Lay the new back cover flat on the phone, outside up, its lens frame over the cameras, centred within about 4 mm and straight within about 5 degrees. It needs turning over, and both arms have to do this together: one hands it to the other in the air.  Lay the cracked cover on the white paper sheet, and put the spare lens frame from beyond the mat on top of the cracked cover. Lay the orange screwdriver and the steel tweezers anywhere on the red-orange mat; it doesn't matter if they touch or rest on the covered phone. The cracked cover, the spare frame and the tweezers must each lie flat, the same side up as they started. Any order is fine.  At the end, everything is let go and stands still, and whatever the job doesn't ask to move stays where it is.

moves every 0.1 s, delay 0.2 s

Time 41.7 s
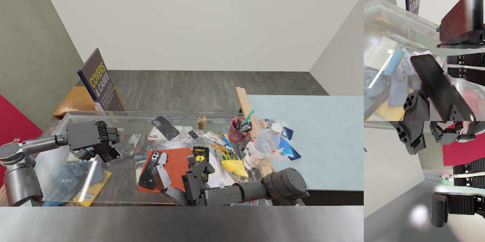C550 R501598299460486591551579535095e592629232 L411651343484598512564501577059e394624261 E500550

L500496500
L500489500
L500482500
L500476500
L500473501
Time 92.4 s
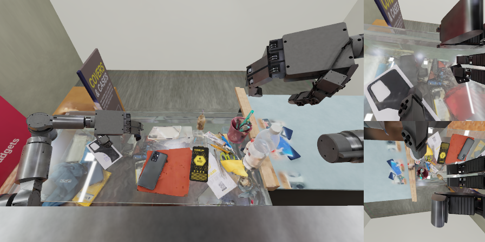C550 R563568332516597520578500438061e620584302 L430649352470594514577515562097e388619273 E500550

L497500477499511500500
L497500478500512500500
L498500478500512500500
L499499480500510500500
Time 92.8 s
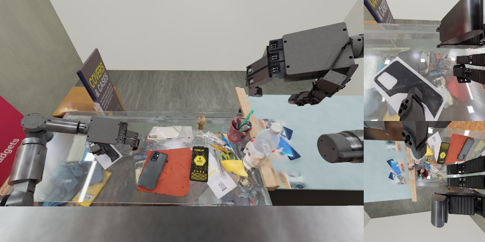C550 R563568332516597520578500438061e620584302 L429650342473595518587516547097e384618272 E500550

L499499483500509500500
L499500488500507500500
L499499493500504500500
L499500497
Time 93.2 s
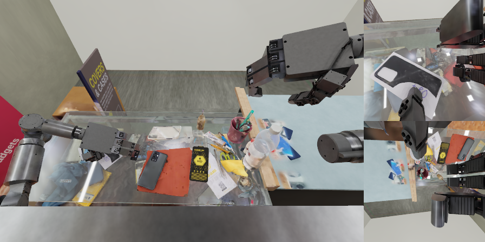C550 R563568332516597520578500438061e620584302 L428650334476594522593516534097e381618271 E500550

hold
hold
hold
L501497500
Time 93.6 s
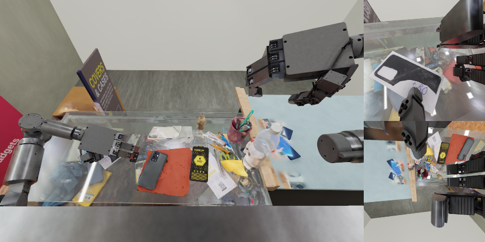C550 R563568332516597520578500438061e620584302 L428650332476595522593516532097e381617271 E500550

L501496500
L504495502
L507494504
L508497505
L510500505
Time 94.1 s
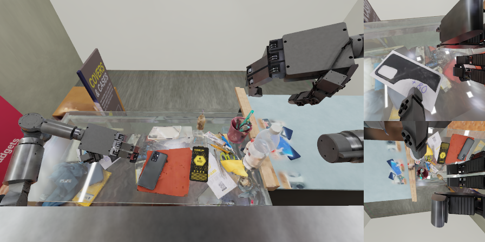C550 R563568332516597520578500438061e620584302 L428649332475595521593518531097e381617272 E500550

L507503503
L504504502
L502503501
L500502501
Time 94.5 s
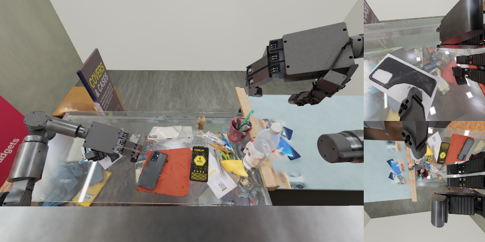C550 R563568332516597520578500438062e620584302 L432649334475595521593517531097e383617273 E500550

L499502498
L499501495
L498500489
L497500485
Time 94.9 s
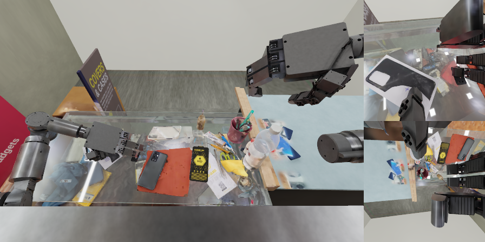C550 R563568332516597520578500438062e620584302 L432649334476594522594516531096e383618272 E500550

L497501481500499500500
L496501478
L495501478499498500500
L495501478
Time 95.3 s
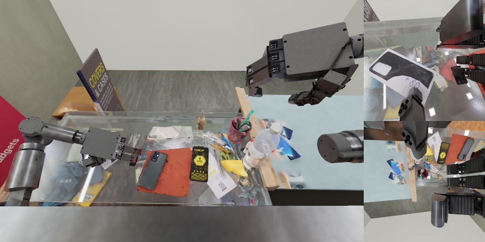C550 R563568332516597520578500438062e620584302 L431649327476594523593516533097e382621266 E500550

L497501477500499500500
L497501477
L498501477500498500500
L499501477
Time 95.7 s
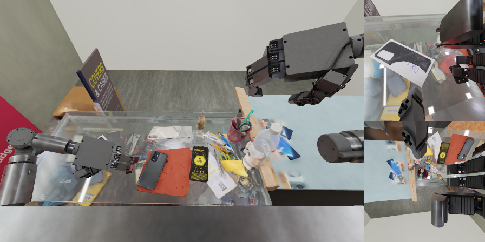C550 R563568332516597520578500438062e620584302 L430649318476594522593516535096e380624257 E500550

L498501477499499500500
L498501477499498500500
L499501477
L499501476499499500500
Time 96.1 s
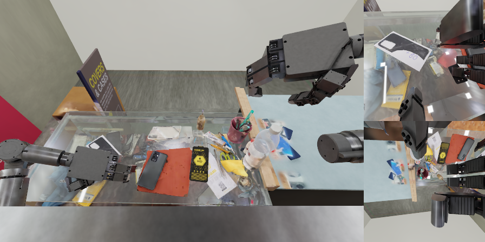C550 R563568332516597520578500438062e620584302 L429649308475594522592516537096e379626247 E500550

L499501477499498500500
L499501479
L499501481
L499501483e505502483
